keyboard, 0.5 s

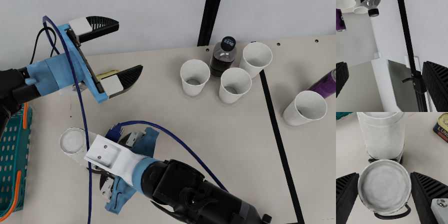R -118 523 66, -54 80 26, 44 0 90, 65. L -92 416 283, 81 24 54, -49 -21 84, 95. Camera 720, -1 95 32, 100 1 0

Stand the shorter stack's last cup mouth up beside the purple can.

R> d20 r44 w18 k1 e5 j4 x10
